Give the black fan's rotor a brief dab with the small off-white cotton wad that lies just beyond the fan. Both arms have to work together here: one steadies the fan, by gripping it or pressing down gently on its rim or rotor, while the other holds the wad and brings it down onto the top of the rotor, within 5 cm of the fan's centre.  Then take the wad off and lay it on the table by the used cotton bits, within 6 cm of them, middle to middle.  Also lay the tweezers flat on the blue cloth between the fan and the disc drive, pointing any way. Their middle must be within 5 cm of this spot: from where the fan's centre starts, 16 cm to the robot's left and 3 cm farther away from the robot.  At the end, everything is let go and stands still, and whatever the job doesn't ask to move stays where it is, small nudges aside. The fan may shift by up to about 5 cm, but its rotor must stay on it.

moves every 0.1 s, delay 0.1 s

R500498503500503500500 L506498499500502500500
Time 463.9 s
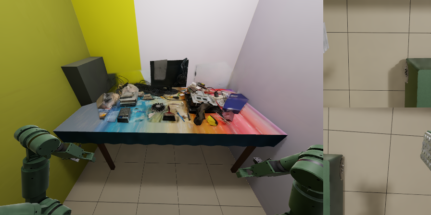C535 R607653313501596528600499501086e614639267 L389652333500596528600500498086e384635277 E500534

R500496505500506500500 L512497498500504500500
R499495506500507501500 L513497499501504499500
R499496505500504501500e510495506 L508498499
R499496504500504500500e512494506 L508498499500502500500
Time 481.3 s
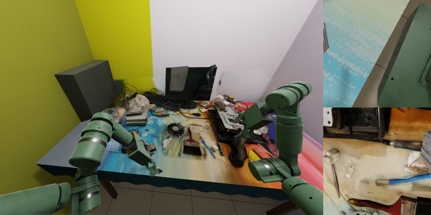C534 R608621358500593538480537409086e616609299 L493630315539591516539500408086e425617293 E500534

B518505503
B518505502
B518506502
B519506503
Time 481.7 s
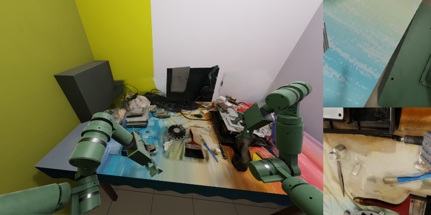C534 R610619363500593538480537409086e619606304 L496628319539591517539500408086e428614297 E500534

B519506503
B519506503
B519506503
B518505502
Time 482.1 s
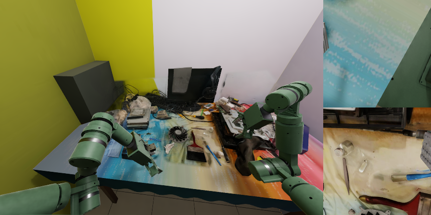C534 R608617361500593538480537409086e617604302 L494626317539591517539500408086e425612295 E500534

B518505502
B518505502
B518506503
B519506503
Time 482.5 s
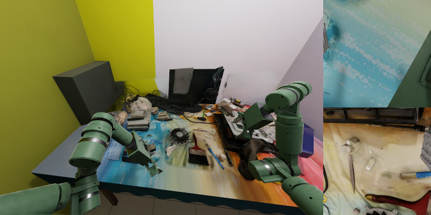C535 R612618360500593538480537409086e620606301 L497627317539591517539500408086e429614295 E500534

B519506502
B519506502
B519505503
B519505503
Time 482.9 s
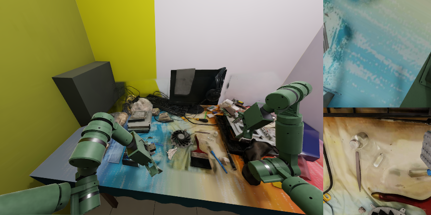C534 R609618363500593538480537409086e618606304 L494627319539591517539500408086e426613297 E500534

B518505503
B518506503
B518506502
B518506502
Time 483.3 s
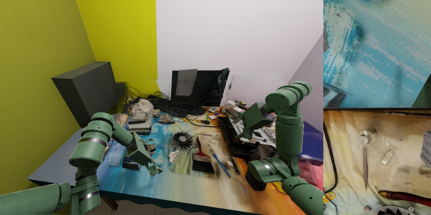C534 R612617363500593538480537409086e621605303 L497626319539591517539500408086e429612297 E500534

B519506502
B519506502
B519506503
B519505503
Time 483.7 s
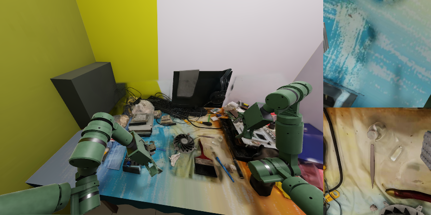C534 R609617364499593538481537409086e618604304 L494626319539591517540500408086e426612296 E500534

B519505503
B518505502
B518506502
B518506502
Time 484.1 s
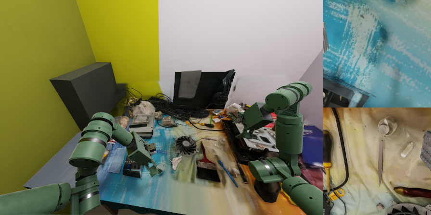C534 R610619362500593538480537409086e619607303 L496628319539591517539500408086e427615297 E500534

B519506503
B519506503
B519505503
B519505503
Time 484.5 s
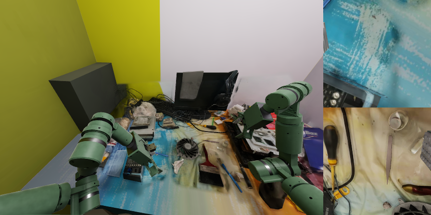C534 R610618363500593538481537409086e619606304 L496627319539591517540500408086e428614296 E500534

B518505502
B518506502
B518506502
B514505502
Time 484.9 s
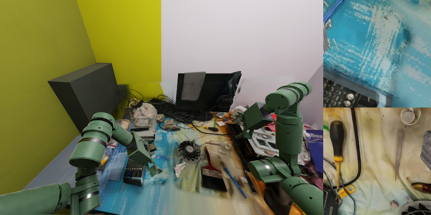C533 R613620364500593538480537409086e622608304 L498629319539591517539500408086e430616297 E500534

B509503502
B505502501
hold
hold
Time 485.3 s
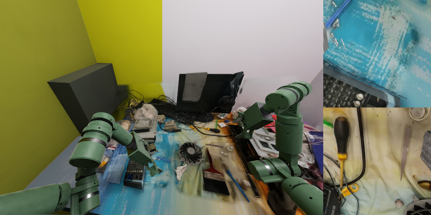C534 R610620360500593538480537409086e619608300 L496629316539591517539500408086e427616294 E500534

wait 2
R498503501498500500500e499499501
R494513502494500500500e496499501
R489525503490500501500e492500501
R486534502486500501500e489500502
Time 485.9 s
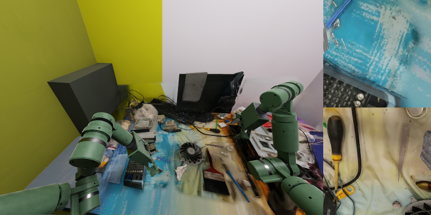C534 R608624360499595531480531407086e617608301 L496629316539591517539500408086e427616294 E500534

R484539499484499500500e487500502
R484539496484500499500e487500502
R487536493486500499500e488500502
R491529493489500499500e491501501
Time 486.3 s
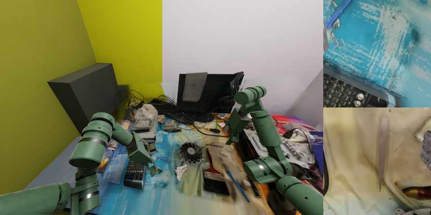C534 R602641360499600509480508402086e612608302 L496629316539591517539500408086e427616294 E500534

R494518495493500499500e495499501
R497506498e498500500
hold
hold
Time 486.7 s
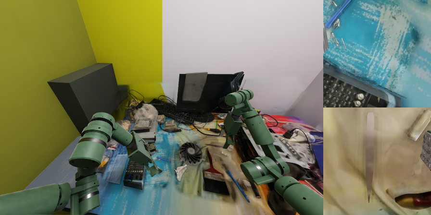C534 R600648358500600500480500402086e610608302 L496629316539591517539500408086e427616294 E500534

hold
hold
R500502500500500500460
R500504500500500500460
R501505500500500500460
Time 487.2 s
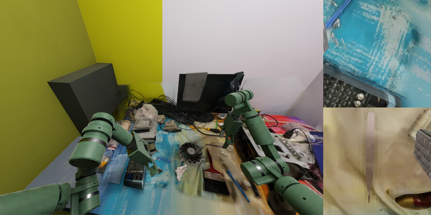C534 R600648358500600500480500402067e610608302 L496629316539591517539500408086e427616294 E500534

R501506499500500500466
R500505499500500500486
R500505500
R501505500
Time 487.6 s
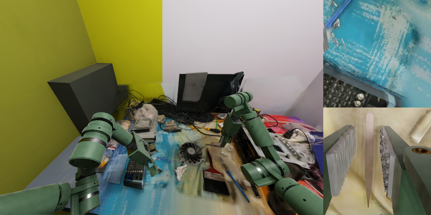C534 R600651358500600500480500402022e610610301 L496629316539591517539500408086e427616294 E500534

R501504499
R500504499
R500504500
R500503500
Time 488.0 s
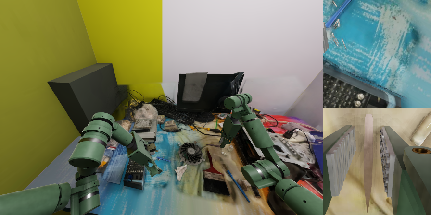C534 R600652358500600500480500402022e611611300 L496629316539591517539500408086e427616294 E500534

R500502500
R501502500
R501503499
R500503499
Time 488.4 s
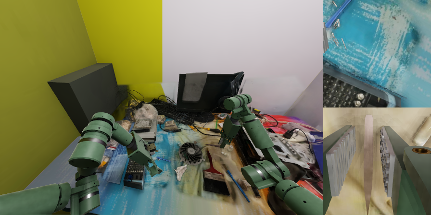C534 R600654358500600500480500402022e611611300 L496629316539591517539500408086e427616294 E500534

R500502500
R500502500
R500502500
R500502500
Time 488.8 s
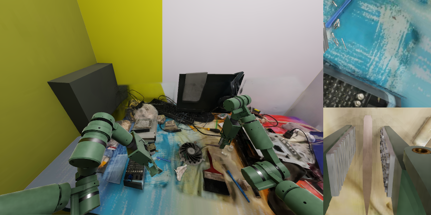C534 R600655357500600500480500402022e611612299 L496629316539591517539500408086e427616294 E500534

R501502500
R501502500
R500503499
R500502499
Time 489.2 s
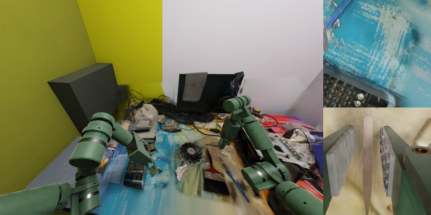C534 R600656357500600500480500402022e611612299 L496629316539591517539500408086e427616294 E500534

hold
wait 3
R500501500500500500495
R500501500500500500495
R500500500500500500489
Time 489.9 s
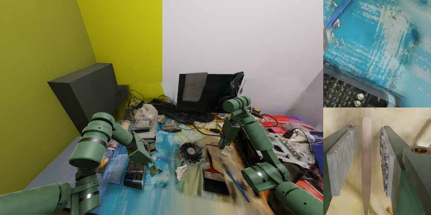C534 R600656357500600500480500402019e611613298 L496629316539591517539500408086e427616294 E500534

R500500500500500500491
R500500500500500500493
R500500500500500500495
R500500500500500500495
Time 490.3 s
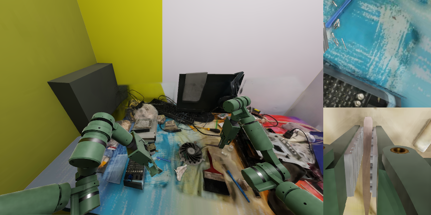C534 R600656357500600500480500402008e611613298 L496629316539591517539500408086e427616294 E500534

R500500500500500500495
R500500500500500500505
hold
R500494500
R499488500
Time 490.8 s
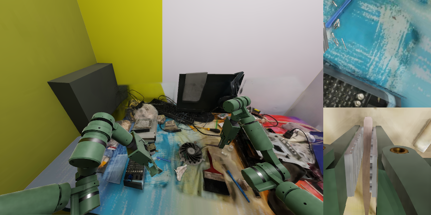C534 R600656357500600500480500402007e611612299 L496629316539591517539500408086e427616294 E500534

R499486501
R499486501
R499486501
R499489501
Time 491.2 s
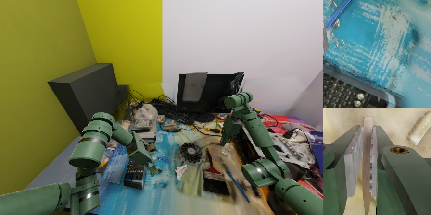C534 R600650357500600500480500402007e610609301 L496629316539591517539500408086e427616294 E500534

R497489501
R495488501
R494487501
R494487501
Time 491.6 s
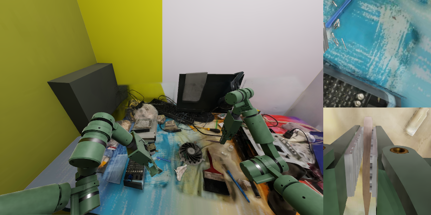C534 R598645358500600500480500402007e609606303 L496629316539591517539500408086e427616294 E500534

R496490501
R498496501
hold
hold
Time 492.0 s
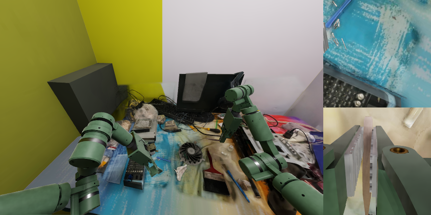C534 R597642358500600500480500402007e607604304 L496629316539591517539500408086e427616294 E500534

hold
R490501502e494499501
R463504507502500499500e479499501
R431506510505499497500e460498500
R405506508507498496500e445496498
R392504502509497497500e438493493
